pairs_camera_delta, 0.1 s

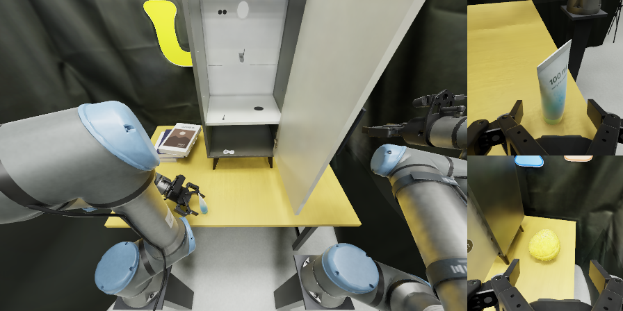R 486 -93 582, -15 -21 97, 98 -13 13, 88. L -149 231 773, 80 53 28, -21 69 -69, 84. Camera 759, 0 -71 -71

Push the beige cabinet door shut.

R: position x=-49 y=+19 z=+6 rotation rx=-1.0 ry=-8.5 rz=-9.3 | L: position x=-35 y=-30 z=-19 rotation rx=+0.1 ry=-0.1 rz=+0.0 grip=+3
